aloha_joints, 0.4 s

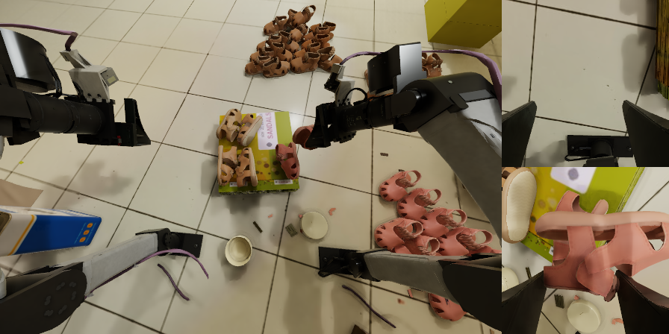R joints 14 96 93 -60 -29 -5, 337 -145 206, 27 56 -79, 50 -78 -38, 67. L joints 11 79 96 -77 4 10, 273 358 271, 50 3 -87, 1 -100 -3, 87. Camera 93 8 612, 34 7 -94, 9 -100 -4
[0.189, 1.380, 1.672, -1.345, 0.064, 0.174, 1.00, 0.244, 1.682, 1.627, -1.050, -0.498, -0.088, 0.77]

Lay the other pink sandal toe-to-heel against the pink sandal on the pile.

[0.194, 1.386, 1.668, -1.338, 0.078, 0.184, 1.00, 0.419, 1.518, 1.498, -0.969, -0.523, -0.606, 0.69]
